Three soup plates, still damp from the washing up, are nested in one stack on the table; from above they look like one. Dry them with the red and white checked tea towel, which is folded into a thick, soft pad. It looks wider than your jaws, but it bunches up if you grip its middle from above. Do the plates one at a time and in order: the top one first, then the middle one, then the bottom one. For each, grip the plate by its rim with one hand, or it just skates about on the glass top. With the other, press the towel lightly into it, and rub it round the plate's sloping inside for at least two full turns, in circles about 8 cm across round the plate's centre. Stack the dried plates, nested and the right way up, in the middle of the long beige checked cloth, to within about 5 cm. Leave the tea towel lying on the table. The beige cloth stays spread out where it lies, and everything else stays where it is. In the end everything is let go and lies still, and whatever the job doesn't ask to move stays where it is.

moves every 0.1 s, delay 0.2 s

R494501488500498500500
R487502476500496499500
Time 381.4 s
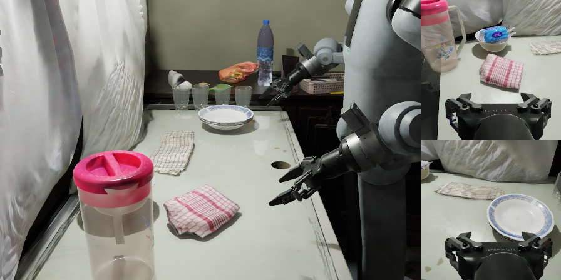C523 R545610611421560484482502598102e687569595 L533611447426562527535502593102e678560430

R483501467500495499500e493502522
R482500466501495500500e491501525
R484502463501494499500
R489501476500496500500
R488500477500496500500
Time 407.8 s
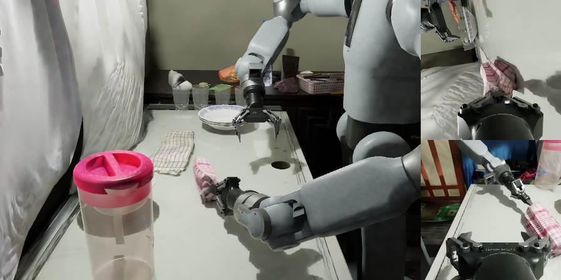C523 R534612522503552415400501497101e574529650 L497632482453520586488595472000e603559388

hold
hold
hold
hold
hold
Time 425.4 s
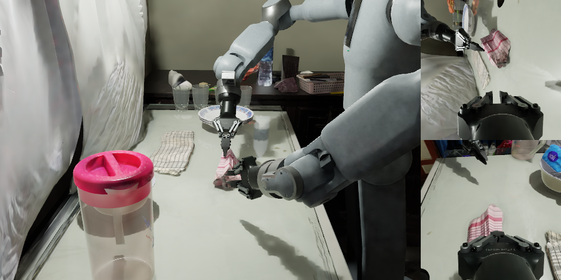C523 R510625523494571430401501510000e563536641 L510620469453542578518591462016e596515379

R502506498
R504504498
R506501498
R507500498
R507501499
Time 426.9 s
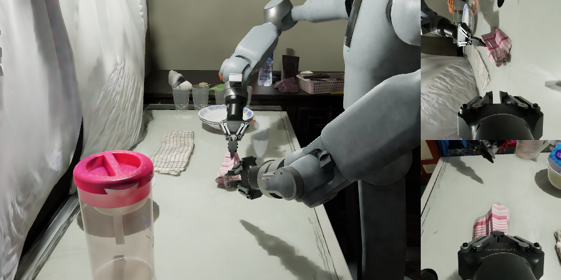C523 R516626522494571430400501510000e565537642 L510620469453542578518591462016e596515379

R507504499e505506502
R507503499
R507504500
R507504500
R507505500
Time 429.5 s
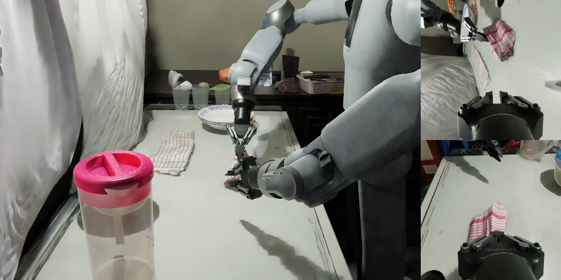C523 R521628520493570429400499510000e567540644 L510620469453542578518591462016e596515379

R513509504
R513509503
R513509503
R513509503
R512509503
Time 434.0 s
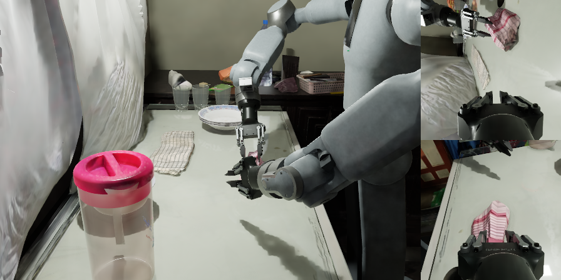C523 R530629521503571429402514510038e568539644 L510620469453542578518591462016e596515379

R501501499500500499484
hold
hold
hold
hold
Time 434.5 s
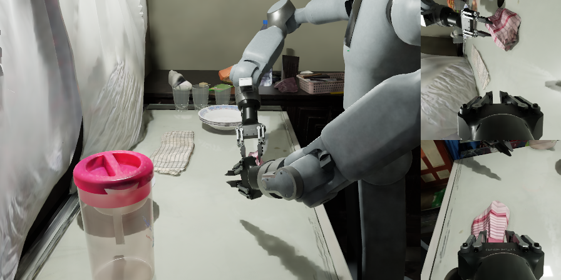C523 R530629521504570429402515510038e568539644 L510620469453542578518591462016e596515379

R500500500500500502507
R500499500500500504500
R501499500501500509500
R501498500502500513500
R505497500502500514500
R505497500502500515500
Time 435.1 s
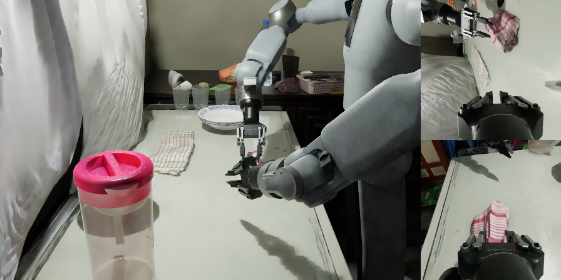C523 R529628521494571430401502510038e570539646 L510620469453542578518591462016e596515379

R505497500501499515500
R505498499501499515500
R505499499502500516500
R507499499502500515500
R507500500501500513500e512510504
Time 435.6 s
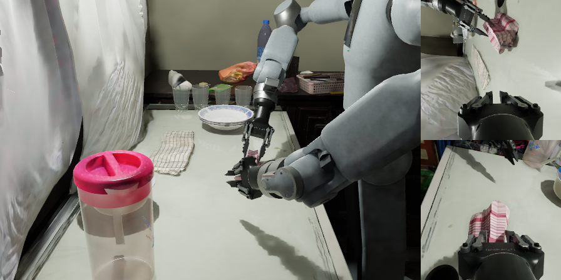C523 R530627520473569433405471509038e575540649 L510620469453542578518591462016e596515379

R506500500501500511500e511510503
R504500501501501505500
R503501501
hold
hold
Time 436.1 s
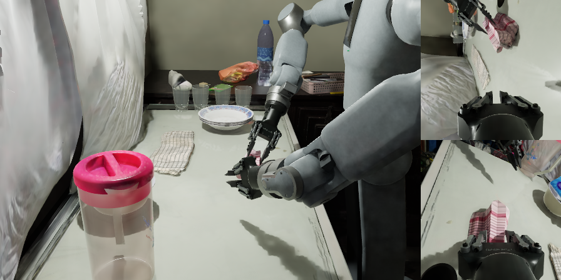C523 R531627520462565434410457509038e578543650 L510620469453542578518591462016e596515379

hold
R500501501499500492500
R500501501498500484500
R494501503498500483500
R493501502498500483500
R493502501499500483500
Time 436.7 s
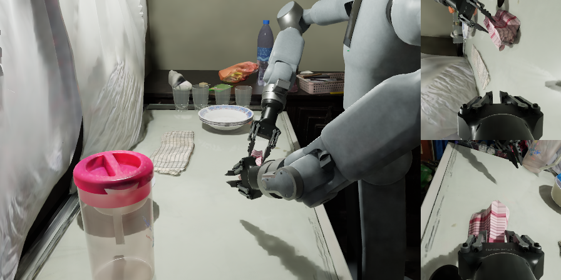C523 R533627520476569432403476509038e577541649 L510620469453542578518591462016e596515379

R493502501499500484500
R493502501498500484500e489504492
R492503501498501483500e489506491
R492502500498501485514
R494501500498501487514
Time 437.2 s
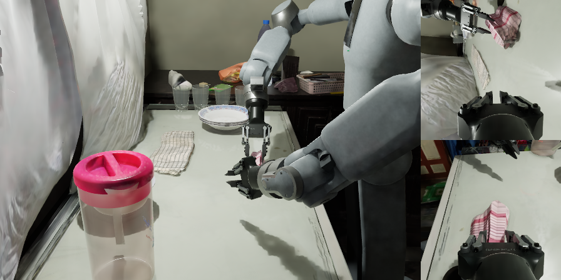C523 R532628521501571429401510509038e571541646 L510620469453542578518591462016e596515379

R494497501499501486510
R492493500499500486500
R489491499498500487500
R490492499498501488500
R492496500499501494500
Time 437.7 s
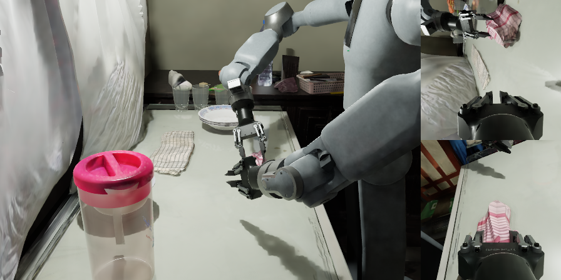C523 R531627521521566427408538508050e565542641 L510620469453542578518591462016e596515379

R494498499
R497498499
R497498498
R497498498
R497498498
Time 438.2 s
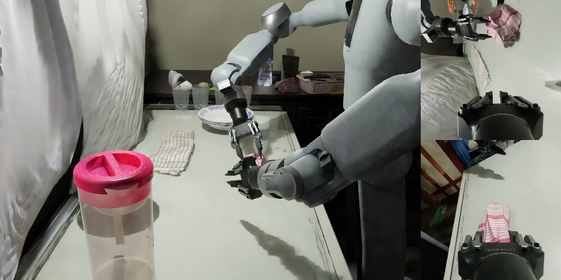C523 R529626521524564427411544509050e563542639 L510620469453542578518591462016e596515379

R498498499
R499499499
R499499500
hold
hold
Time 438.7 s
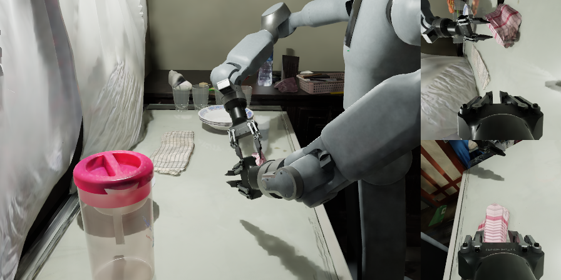C523 R529626521524564427410543509050e563542639 L510620469453542578518591462016e596515379

hold
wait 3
R502500500
R505500499
R506500499
R505501500
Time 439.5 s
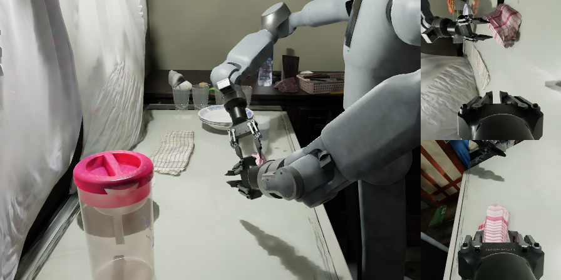C523 R530625520524564427410543508050e563542639 L510620469453542578518591462016e596515379

R503501501e498494500
R502502501e497494500
R501502502501500500473
R502501500500500500473
R502501500500499500481
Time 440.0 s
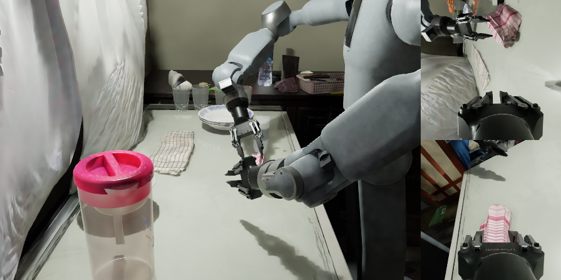C523 R530625520523564427410543509043e563541640 L510620469453542578518591462016e596515379

R501501500500500500495
hold
hold
hold
hold
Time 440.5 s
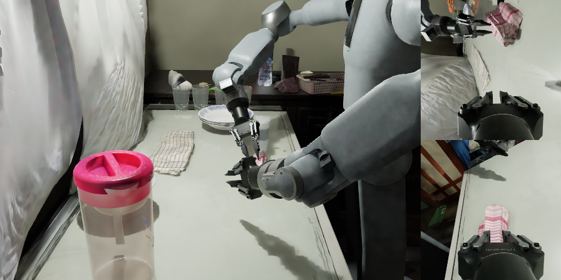C523 R531626520523564427410543509024e563541640 L510620469453542578518591462016e596515379

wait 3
R502499500500500500521
R504498500500500500521
R503499500500500500515
R502501500501500507500
R501502500502500513500e508491509
R505499499501499508500e504492505
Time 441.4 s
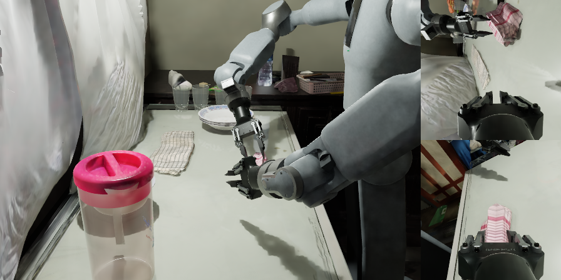C523 R531626520520565427408538509045e564540641 L510620469453542578518591462016e596515379

R504499500
R499500501500500501495
R499500501500500500495
R500500500501500500495
R499500500501500500495
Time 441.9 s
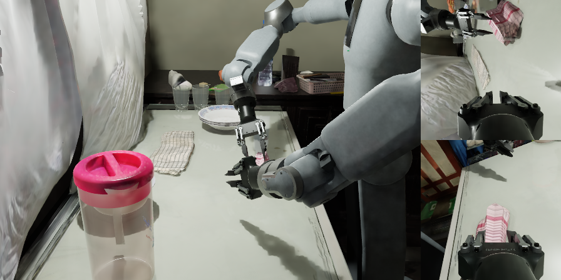C523 R533625520516567427406532509041e565538642 L510620469453542578518591462016e596515379

R500500499500500500495
R500500499500500500495
R500500500500500500495
R500500500500500500495
R500500500500500500495
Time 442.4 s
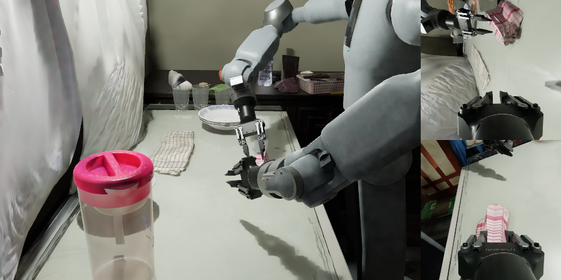C523 R532626520516567428406532509034e565538642 L510620469453542578518591462016e596515379

R500500500500500500495
R500500500500500500495
hold
hold
hold
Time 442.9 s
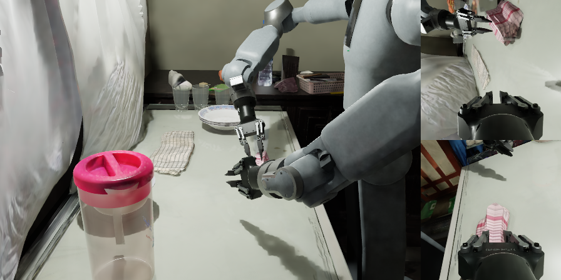C523 R532626520516567428406532509027e565538642 L510620469453542578518591462016e596515379

hold
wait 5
R502499500500500500520
R503499499500500500520
R503501500500500504514
R502505501501500508500
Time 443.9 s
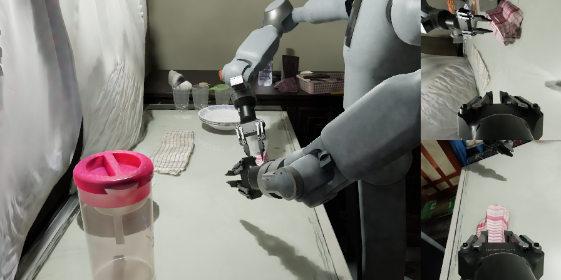C523 R533625520515568428405530509044e566538643 L510620469453542578518591462016e596515379

R504506501501500509500
R505504500501500504500
R505502501
R502502502
R501502502500500500495
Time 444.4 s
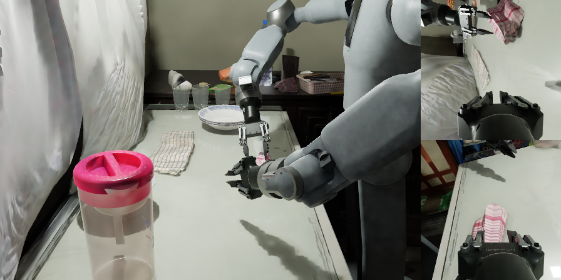C523 R533626520508569428403522509046e568538644 L510620469453542578518591462016e596515379

R501502501500500500495
R501502501500500500495
R501501501500500500495
R501501501500500500495
R500501501500500500495
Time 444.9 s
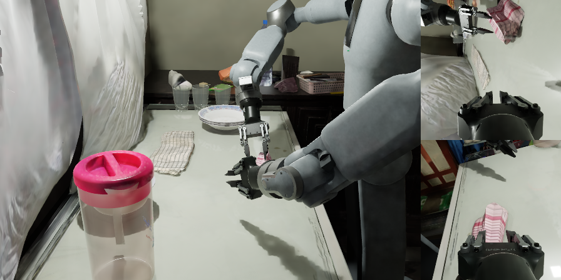C523 R534627520508569428403522509040e568539644 L510620469453542578518591462016e596515379

R500500500500500500495
R500500500500500500495
R500500500500500500495
R500500500500500500495
R500499500500500500495
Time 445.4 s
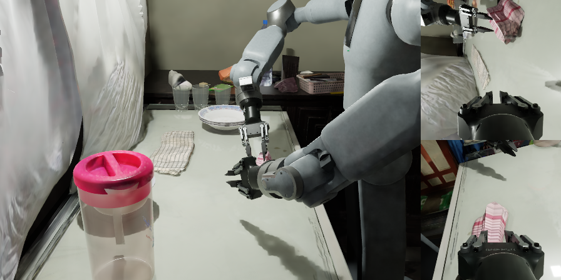C523 R534627520509569428403522509033e568539644 L510620469453542578518591462016e596515379

R499499500500500500495
R499499500500500500495
hold
hold
hold
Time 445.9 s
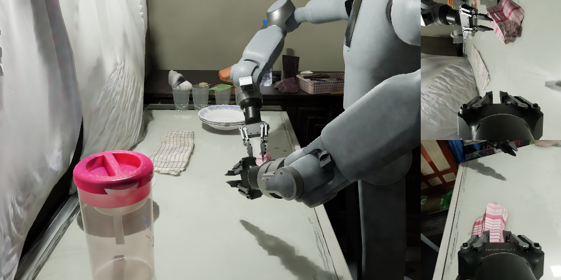C523 R534627520509569428403522509026e568539644 L510620469453542578518591462016e596515379

hold
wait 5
R503500499500500500524
R505499499500500500524
R506499499500500500517
R504502500500500503505
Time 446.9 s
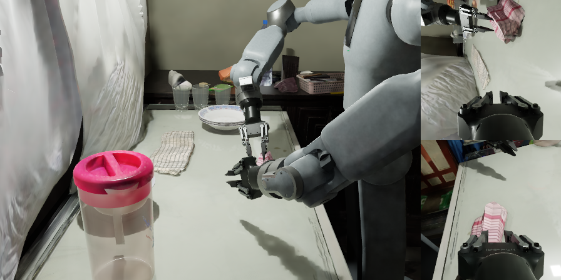C523 R534627520508569429403521509046e568539644 L510620469453542578518591462016e596515379

R502505500501500505500
R504506500501500505500
R505504500
R505503500
R503503501500500500495
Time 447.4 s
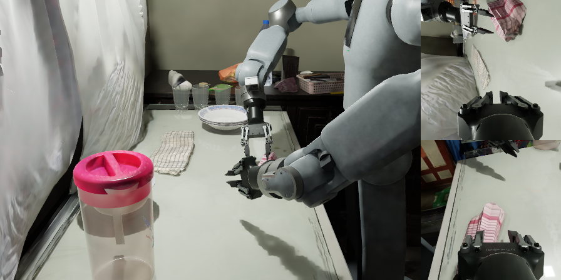C523 R535628520503570429402515510049e569539645 L510620469453542578518591462016e596515379

R503503501500500500495
R503503501500500499495
R503503501500500499495
R502503501500500500495
R501503501501500500495
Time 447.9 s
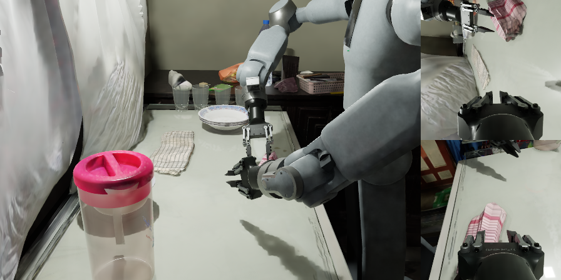C523 R535628519504570429402515510043e570539645 L510620469453542578518591462016e596515379

R501503502501500500495
R501503502501500499495
R501503502501500500495
R501503502501500500495
R501503502501500500495
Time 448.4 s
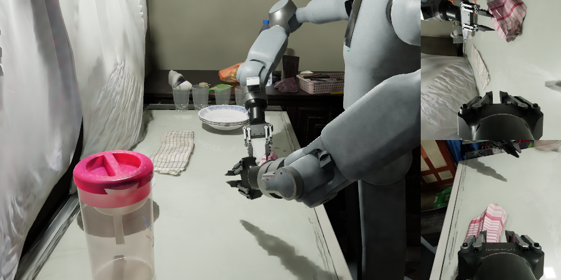C523 R535628519504570429402515509036e570539645 L510620469453542578518591462016e596515379

R501503502501500500495
R501503502501500499495
R501501501500500499495
R500501500500500500495
R500500500500500500495
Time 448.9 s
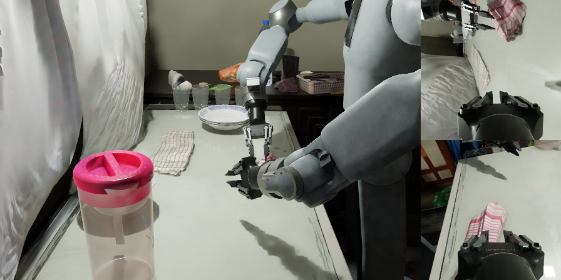C523 R535628520504570429402515510028e570539645 L510620469453542578518591462016e596515379

R500500500500500500495
R500500500500500500495
R500500500500500500495
hold
hold
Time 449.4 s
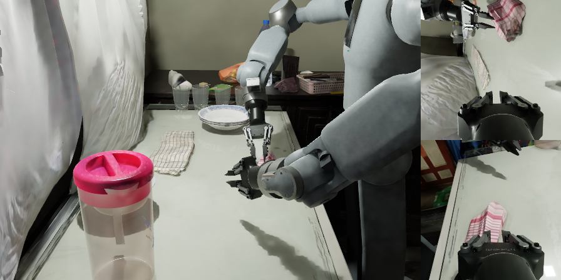C523 R535628520504571429402515510022e570539645 L510620469453542578518591462016e596515379

hold
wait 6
R500493500
R500486500
R499479499
R498476498
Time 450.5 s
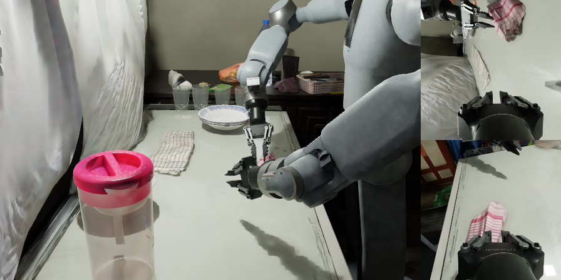C523 R536627520504571430402515510020e570538646 L510620469453542578518591462016e596515379

R499486499498503496540
R499497499497506490540
R499504501497508488538
R498503500497508489520
R499503500497508488509
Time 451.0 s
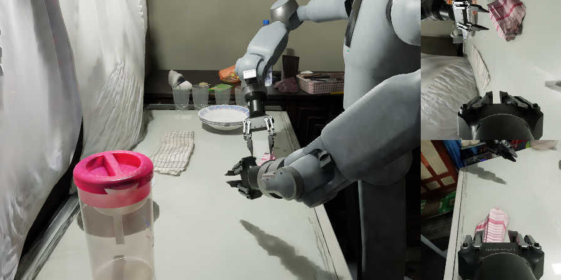C523 R536622520507568427405527516061e571537647 L510620469453542578518591462016e596515379

R498503501497508488500
R497502500498504494500e498499499
R497499499e497496499
R499498499
R499498499
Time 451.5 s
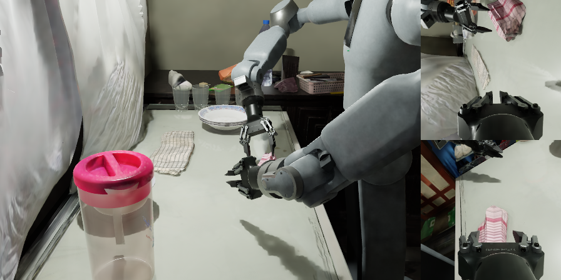C523 R536624521510565424412542524069e571539646 L510620469453542578518591462016e596515379

R499498499
R499498499
R499498499
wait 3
R503501499501500501500
R505502498501500502500
R508502498501500502500
R507503500
R506504501
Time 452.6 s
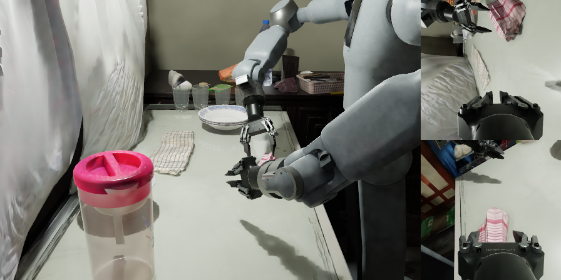C523 R536624519508565425411539524069e571539646 L510620469453542578518591462016e596515379

R504506501e497495500
R504507501e496494499
R503505501
R501503501
hold
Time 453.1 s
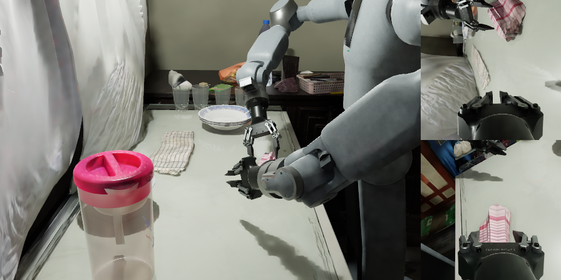C523 R539626520508565425411539524069e571538646 L510620469453542578518591462016e596515379

R500501500500500501460
R501501500500500501460
R502501500500500500470
R501501501500500500489
hold
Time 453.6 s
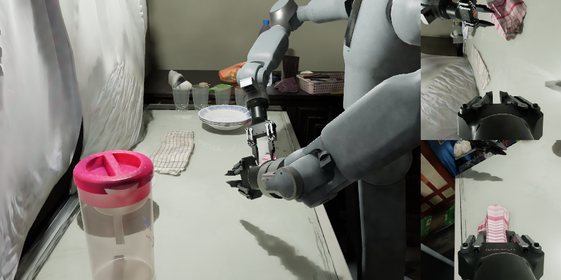C523 R538626519508565425411538524032e571538646 L510620469453542578518591462016e596515379

hold
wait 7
R500500500500500500495
R500501500500500500495
R500501500502500504500
R500501500503500507500
